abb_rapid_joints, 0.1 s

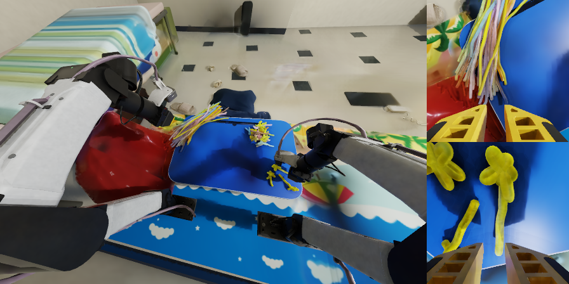R joints -8 87 45 -55 0 -75, 203 -256 32, -10 3 -99, 92 -38 -10, 18. L joints 14 78 75 -67 16 36, 297 256 211, 38 -18 -91, -43 -90 0, 15. Camera 48 7 562, 43 15 -89, 17 -98 -8
T_ROB_R: MoveAbsJ [-7.6,86.7,45.3,-54.5,-0.2,-75.0], vmax, fine, tool0;
T_ROB_R: g_MoveTo 18.3;
T_ROB_L: MoveAbsJ [13.6,78.4,75.3,-67.2,16.1,36.5], vmax, fine, tool0;
T_ROB_L: g_MoveTo 14.8;

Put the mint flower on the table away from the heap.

T_ROB_R: MoveAbsJ [-5.2,84.8,54.5,-61.3,0.0,-74.8], vmax, fine, tool0;
T_ROB_R: g_MoveTo 18.7;
